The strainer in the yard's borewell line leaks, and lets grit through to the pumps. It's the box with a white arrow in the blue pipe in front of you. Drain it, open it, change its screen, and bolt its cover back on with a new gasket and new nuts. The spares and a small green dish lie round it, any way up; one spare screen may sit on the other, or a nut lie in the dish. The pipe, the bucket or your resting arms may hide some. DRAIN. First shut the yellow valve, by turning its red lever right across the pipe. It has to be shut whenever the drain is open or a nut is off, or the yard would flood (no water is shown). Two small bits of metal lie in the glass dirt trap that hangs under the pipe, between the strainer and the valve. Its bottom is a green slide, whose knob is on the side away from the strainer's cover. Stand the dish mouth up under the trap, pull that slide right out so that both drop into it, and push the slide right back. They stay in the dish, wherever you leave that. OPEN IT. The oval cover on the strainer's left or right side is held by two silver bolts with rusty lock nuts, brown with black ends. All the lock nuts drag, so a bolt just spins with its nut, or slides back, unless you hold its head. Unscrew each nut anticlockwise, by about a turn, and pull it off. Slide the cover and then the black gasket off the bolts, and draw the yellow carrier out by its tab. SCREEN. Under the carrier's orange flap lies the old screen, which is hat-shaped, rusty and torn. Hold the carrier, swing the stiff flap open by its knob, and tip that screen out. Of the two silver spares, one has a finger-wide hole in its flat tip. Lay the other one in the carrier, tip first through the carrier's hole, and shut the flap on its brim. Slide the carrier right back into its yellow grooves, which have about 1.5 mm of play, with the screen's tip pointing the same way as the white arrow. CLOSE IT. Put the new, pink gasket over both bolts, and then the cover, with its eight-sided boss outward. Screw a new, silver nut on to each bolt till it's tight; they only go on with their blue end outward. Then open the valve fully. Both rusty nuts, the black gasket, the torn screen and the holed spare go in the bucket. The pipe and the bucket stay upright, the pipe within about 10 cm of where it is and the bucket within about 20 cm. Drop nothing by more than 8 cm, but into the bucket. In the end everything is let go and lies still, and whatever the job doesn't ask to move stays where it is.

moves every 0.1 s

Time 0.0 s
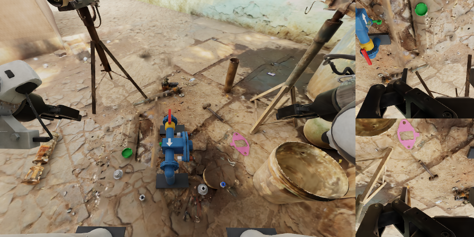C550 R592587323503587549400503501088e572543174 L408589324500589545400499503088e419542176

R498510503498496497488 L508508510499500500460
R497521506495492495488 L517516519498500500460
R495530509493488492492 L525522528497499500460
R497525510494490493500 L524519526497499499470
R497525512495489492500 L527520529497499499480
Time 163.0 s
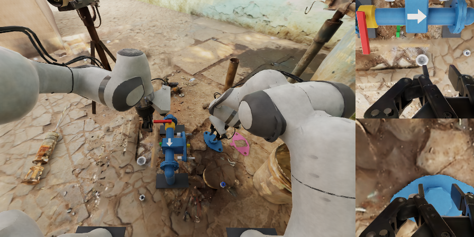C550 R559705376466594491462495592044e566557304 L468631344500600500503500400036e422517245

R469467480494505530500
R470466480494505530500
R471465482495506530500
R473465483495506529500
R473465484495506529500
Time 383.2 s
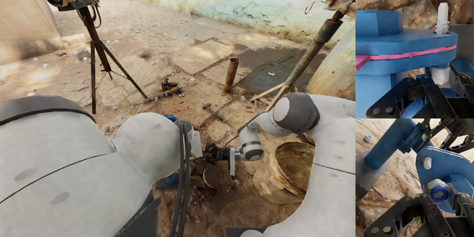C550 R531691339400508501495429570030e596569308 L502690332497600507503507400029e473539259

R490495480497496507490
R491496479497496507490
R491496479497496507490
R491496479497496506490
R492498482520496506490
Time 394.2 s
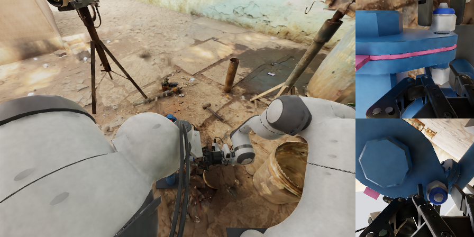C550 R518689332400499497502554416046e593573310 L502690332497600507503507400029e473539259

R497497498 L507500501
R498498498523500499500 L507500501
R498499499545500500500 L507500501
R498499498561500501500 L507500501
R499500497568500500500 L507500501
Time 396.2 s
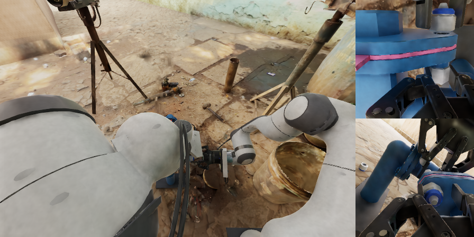C550 R518686332400499499500435576046e603572307 L502690332497600507503507400029e473539259

R499508496573498500500 L507500501
R499508497573499500500 L507500501
R499507499573499500500 L507500501
R500506499551499500500 L507500501
R500506499530499499500 L507500501
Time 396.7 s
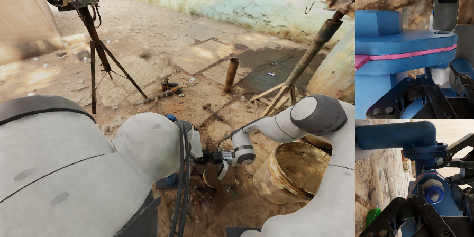C550 R518687332400499499501400504046e607573306 L502690332497600507503507400029e473539259

R499506498514499499500 L507500501
R498507497507498499500 L507500501
R498507496504498498500 L507500501
R498507496502498498500 L507500501
R498506497 L507500501
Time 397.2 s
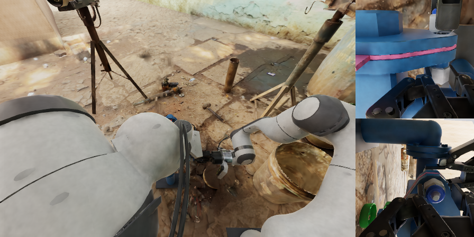C550 R518687332400499498501400495046e608573305 L502690332497600507503507400029e473539259

R499505498 L507500501
R500503499500499500460 L507500501
R501502500500500500460 L507500501
R501501502500500500460 L507500501
R500499502500500500468 L507500501
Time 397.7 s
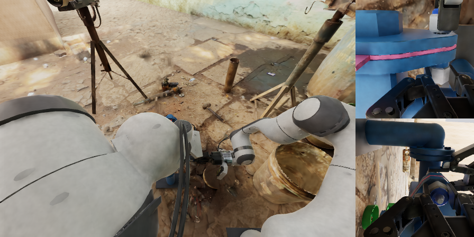C550 R518689331400501497500400495030e609574305 L502690332497600507503507400029e473539259

R500498502500500501470 L507500501
R500499502500500501470 L507500501
R500499502500500501470 L507500501
R500499502 L507500501
R500499502 L507500501
R500499502 L507500501
R500499502 L507500501
R500499502 L507500501
R500499502 L507500501
R500499502 L507500501
R500499502 L507500501
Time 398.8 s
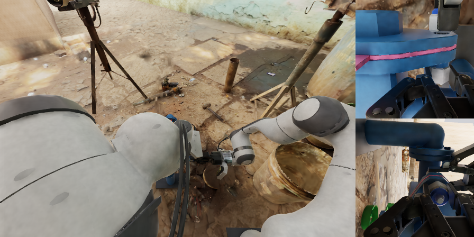C550 R518689331400500497500400495030e609575305 L502690332497600507503507400029e473539259

R500499502 L507500501
R500499502 L507500501
R500499502 L507500501
R500499502 L507500501
R500499502 L507500501
R500499502 L507500501
R500499502 L507500501
R500499502 L507500501
R500499502 L507500501
R497499502492500499490 L507500501
R494499502484500499490 L507500501
R495499501465500498490 L507500501
R495499501448500498490 L507500501
R495499502437500497490 L507500501
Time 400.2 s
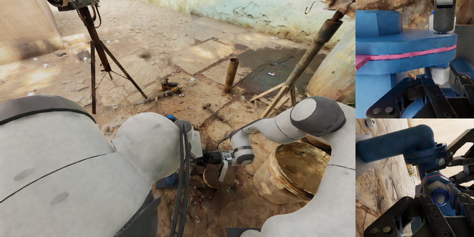C550 R518688331400498496500405531030e608575306 L502690332497600507503507400029e473539259

R495499502433500496490 L507500501
R495500502431500496490 L507500501
R496501501430500495490 L507500501
R496501501429500495490 L506500501
R496501501428500494490 L506500501
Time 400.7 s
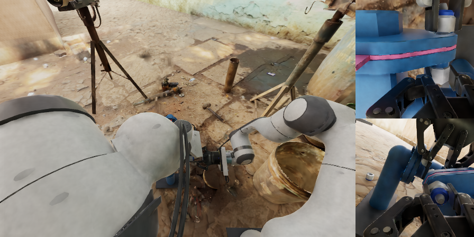C550 R517688331400497496498465593030e604574307 L502690332497600507503507400029e473539259

R496502500428500494490 L506500501
R496502499428500494490 L506500501
R497503499427500495490 L506500501
R497503498426500495490 L506500501
R497503498426500495490 L506501501
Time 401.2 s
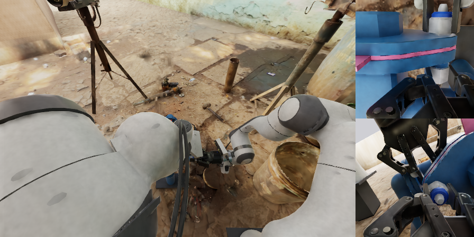C550 R517687332400497497496550587031e600573308 L502690332497600507503507400028e473539259

R497503497425499495490 L505501501
R497503497444499495468 L505501501
R497504496463499495468 L505501501
R497504494481500496468 L505501501
R497504493489500496490 L505501501
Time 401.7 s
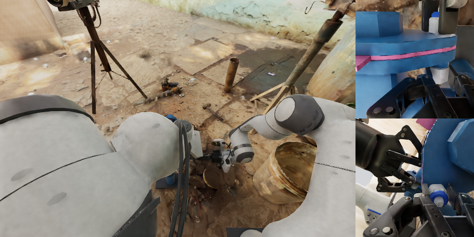C550 R517687333400497496496586550032e598573309 L502690332497600507503507400028e473539259

R498504493493500497490 L505501501
R498504493495500497490 L505501501
R498504492496500497490 L505501501
R498504492498500497490 L505501501
R498504492 L505501501
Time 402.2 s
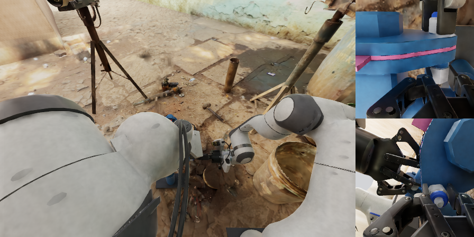C550 R517687333400498497497589546031e597572309 L502690332497600507503507400028e473539259

R498504492 L505501501
R498504492 L505501501
R498504492 L505501501
R498504492 L505501501
R498503492 L505501501
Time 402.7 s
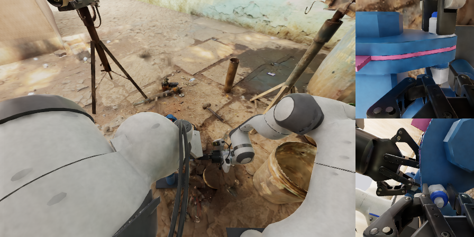C550 R517687333400499498499589545031e597571309 L502690332497600507503507400028e472539259

R498503492 L505501501
R498503492 L505501501
R498502495 L503501501
R499500499500500500490 L501500500
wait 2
R499500499500500500517 L501500500500500500514
R499500499500500500517 L501500500500500500509
R499500499500500500517 L501500500500500500509
R500499501501500501511 L495504498
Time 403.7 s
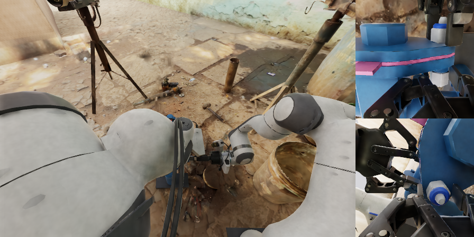C550 R516688332400500497499590544048e596571309 L506686333501600508503508400036e471538258

R502497505 L488513496498500504500
R503497506 L488516496498500504500
R503497506 L488516496498500504500
R503497506 L488515497499500504500
R503497505 L488512499499499504500
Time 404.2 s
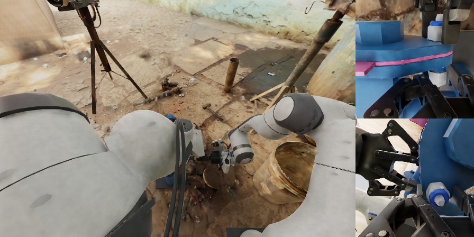C550 R516688333400500498499589545048e596571309 L505688332499600507503507400036e472538258

R503498503 L491508501
R503498501 L495503502
R503499499 L498499502
R509499498 L499490502
R515499498 L500483501
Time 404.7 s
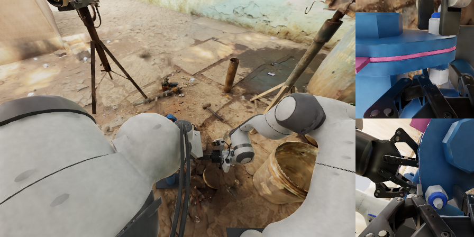C550 R517688334400500499499589545048e597571309 L503690332497600506503506400036e473539259

R528500498 L501477499
R540500498 L502473496
R540501499 L502475494
R529500499 L500473494
R514500498 L498472492
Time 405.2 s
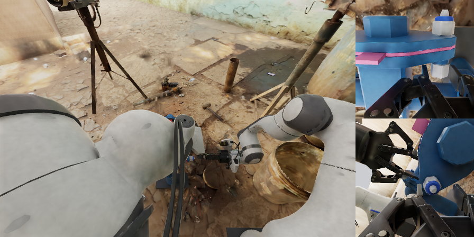C550 R528687334400499500499588547048e603571307 L504684333496600507504507400036e471537256

R503500497 L492464487
R499501496499497500500 L487456481498499499500
R498501496499497500500 L486456478498498499500
R498501496498497499500 L478463469496497498500
R499502497498497499500 L471471462495496499500
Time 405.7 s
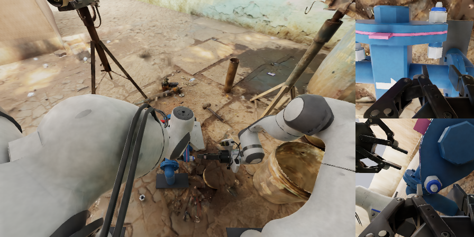C550 R529687334400499499499589546048e603571307 L499670331495600507507507400036e461528251

R500502498 L465478456495495499500
R501502499 L473485461495496498500
L474493459496500498500
L473500458497503500500
L470504456498505501500
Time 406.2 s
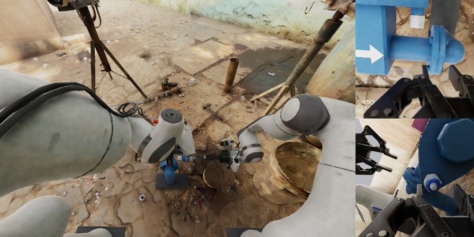C550 R529688334400500497499589545048e602571307 L488667322491600503510504401036e447522250

L479504462498504499500
L481508463498505498500
L481512464499507499500
L477516463500509500500
L484514469501508499500
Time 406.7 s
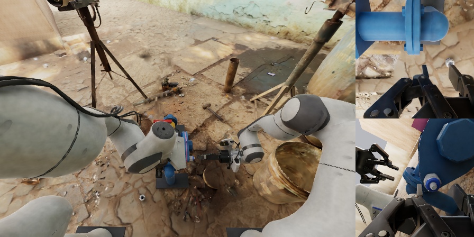C550 R529688334400500497499589545048e602571307 L475672310484599503502503400036e436519251

L485518470500508499516
L484521471500508500516
L479526470501509501513
L483523477501508501500
L483528479502508503500
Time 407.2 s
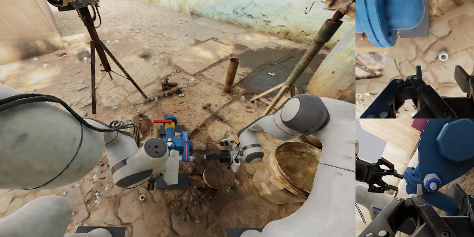C550 R529688334400500497499589545048e602571307 L469678301482598503495502400052e437519251

L484532481502508504500
L482538480501509505500e561520496
L483533485501508505500
L482536487501507505500
L483539488501507505500
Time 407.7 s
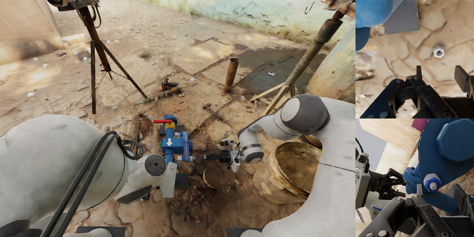C550 R529688334400500497499589545048e602571307 L462690294475597505487502401052e455525250

L484542487500507505500
L486536489500506504500
L489534491500505504500
L493529494500505503500
L496526495500504502500
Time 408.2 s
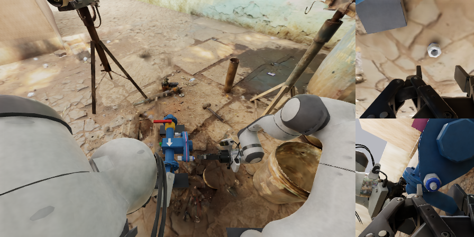C550 R529688334400500497499589545048e602571307 L456702290469595506482500402052e470535253

L498523496500503501500
L499520496
L500517496501502500500
L501514496
L502513496
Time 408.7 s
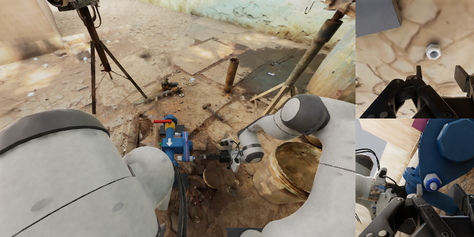C550 R529688334400500497499589545048e602571307 L454708289466594507479500402052e477542255

L503512495501501499500
L503512495
L503510495
L504507496
L505505497
